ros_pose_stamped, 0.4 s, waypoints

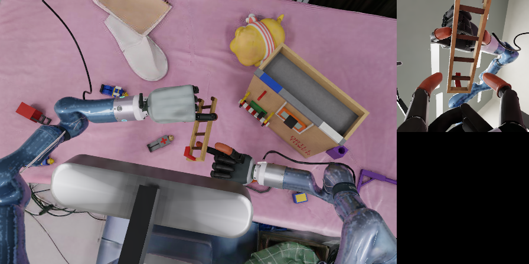R 361 -34 236, 11 73 67, 3 67 -74, 58, tips 29 92 127, 23 141 141, 4 69 73, -14 77 67, -32 79 67. L 422 -6 257, 14 -60 -79, 8 -78 62, 45, tips -17 90 124, -3 129 151, 7 71 81, 25 77 72, 45 80 77. Camera 228 -36 1111, 18 4 -98, 20 -98 0
right_pose: {position: {x: 0.3608, y: -0.0345, z: 0.2360}, orientation: {x: -0.404, y: 0.041, z: -0.037, w: 0.913}}
right_gripper: {position: 0.0584}
right_thumb: {thumb_x: 0.0290, thumb_y: 0.0918, thumb_z: 0.1270}
right_index: {index_x: 0.0226, index_y: 0.1409, index_z: 0.1409}
right_middle: {middle_x: 0.0036, middle_y: 0.0689, middle_z: 0.0733}
right_ring: {ring_x: -0.0136, ring_y: 0.0774, ring_z: 0.0675}
right_little: {little_x: -0.0325, little_y: 0.0794, little_z: 0.0673}
left_pose: {position: {x: 0.4222, y: -0.0057, z: 0.2572}, orientation: {x: 0.943, y: 0.061, z: 0.051, w: 0.323}}
left_gripper: {position: 0.0447}
left_thumb: {thumb_x: -0.0171, thumb_y: 0.0895, thumb_z: 0.1238}
left_index: {index_x: -0.0029, index_y: 0.1286, index_z: 0.1508}
left_middle: {middle_x: 0.0070, middle_y: 0.0714, middle_z: 0.0807}
left_ring: {ring_x: 0.0247, ring_y: 0.0768, ring_z: 0.0716}
left_little: {little_x: 0.0451, little_y: 0.0797, little_z: 0.0771}

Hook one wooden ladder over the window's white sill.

right_pose: {position: {x: 0.3636, y: -0.0149, z: 0.2532}, orientation: {x: -0.408, y: 0.039, z: -0.043, w: 0.911}}
right_gripper: {position: 0.0579}
right_thumb: {thumb_x: 0.0290, thumb_y: 0.0919, thumb_z: 0.1269}
right_index: {index_x: 0.0226, index_y: 0.1402, index_z: 0.1408}
left_pose: {position: {x: 0.4221, y: -0.0059, z: 0.2571}, orientation: {x: 0.943, y: 0.061, z: 0.052, w: 0.323}}
left_gripper: {position: 0.0000}
left_thumb: {thumb_x: -0.0171, thumb_y: 0.0894, thumb_z: 0.1240}
left_index: {index_x: -0.0029, index_y: 0.1283, index_z: 0.1508}
